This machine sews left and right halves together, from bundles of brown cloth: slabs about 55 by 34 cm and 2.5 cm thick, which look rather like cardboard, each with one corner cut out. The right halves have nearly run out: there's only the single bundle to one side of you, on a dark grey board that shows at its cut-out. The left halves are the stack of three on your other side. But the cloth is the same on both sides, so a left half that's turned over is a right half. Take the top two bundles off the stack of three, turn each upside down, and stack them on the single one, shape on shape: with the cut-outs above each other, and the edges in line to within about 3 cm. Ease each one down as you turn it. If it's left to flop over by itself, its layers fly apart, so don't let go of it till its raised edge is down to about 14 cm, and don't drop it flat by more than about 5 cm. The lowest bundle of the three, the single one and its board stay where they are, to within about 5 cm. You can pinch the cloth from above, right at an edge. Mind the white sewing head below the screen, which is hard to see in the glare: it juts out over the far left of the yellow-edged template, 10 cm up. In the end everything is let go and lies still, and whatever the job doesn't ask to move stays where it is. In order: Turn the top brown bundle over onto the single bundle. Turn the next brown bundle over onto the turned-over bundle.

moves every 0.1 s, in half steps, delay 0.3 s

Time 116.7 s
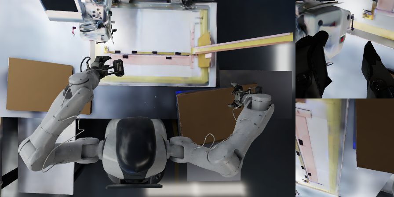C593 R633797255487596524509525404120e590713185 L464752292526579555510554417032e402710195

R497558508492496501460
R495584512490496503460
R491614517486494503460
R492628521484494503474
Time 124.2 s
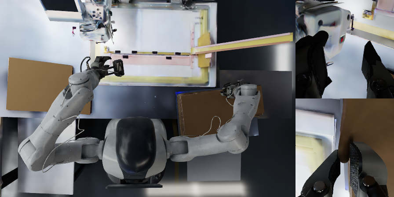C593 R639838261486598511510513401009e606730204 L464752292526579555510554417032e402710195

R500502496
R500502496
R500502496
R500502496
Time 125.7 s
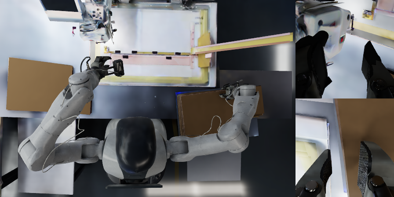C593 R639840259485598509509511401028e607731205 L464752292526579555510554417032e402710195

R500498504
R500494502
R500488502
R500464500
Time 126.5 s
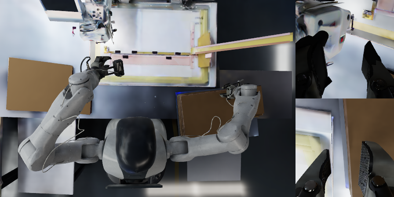C593 R638835260484598510509512401029e605729203 L464752292526579555510554417032e402710195

R485402483512500497540
R480398479512500497540
R480396479512500497532
R485416483510500497516
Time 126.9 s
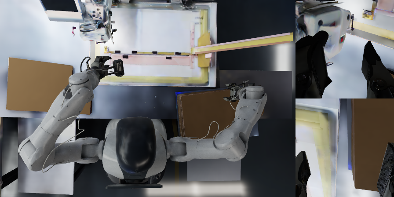C593 R636818259485598514509516402081e599721197 L464752292526579555510554417032e402710195

R489438485508500497505
R493466488
R498484494
R500496496
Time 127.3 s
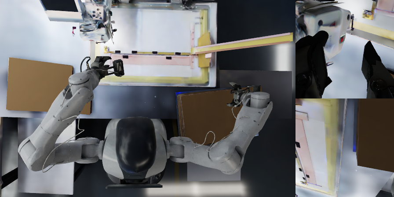C593 R633800256486597522509523403119e591714187 L464752292526579555510554417032e402710195

R500498496
hold
hold
hold
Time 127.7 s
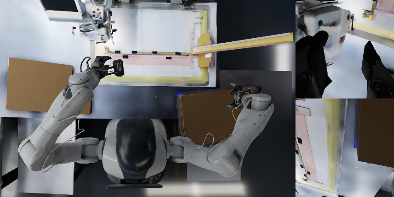C593 R632797255486596523510524404119e589713185 L464752292526579555510554417032e402710195

hold
hold
hold
hold
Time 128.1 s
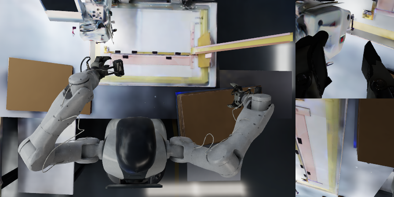C593 R632796255487596523510524403119e589712185 L464752292526579555510554417032e402710195

hold
hold
hold
hold
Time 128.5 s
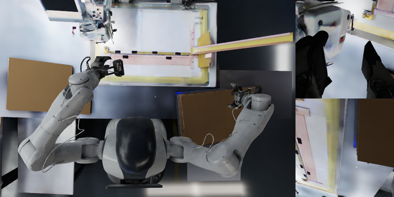C593 R632796255487596523509524403119e589712185 L464752292526579555510554417032e402710195

hold
hold
hold
hold
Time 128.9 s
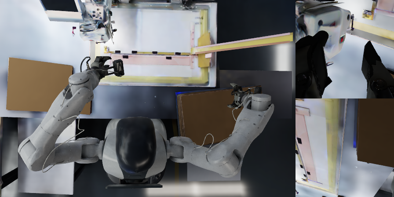C593 R632796254487596523509524403119e589712185 L464752292526579555510554417032e402710195

done
